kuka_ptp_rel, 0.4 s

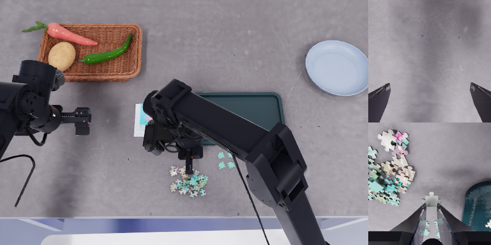R joints 45 129 106 -82 7 -41, 275 -56 37, -13 -27 -95, 99 -7 -11, 12. L joints -7 86 73 -62 -2 -7, 312 264 139, 24 0 -97, -1 -100 0, 87. Camera -4 -3 848, 41 -2 -91, -3 -100 1

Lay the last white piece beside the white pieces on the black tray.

R: PTP_REL {A1 -7.93, A2 3.64, A3 6.71, A4 -1.72, A5 0.80, A6 -7.41}
R: GRIP(10.0)
L: GRIP(87.8)
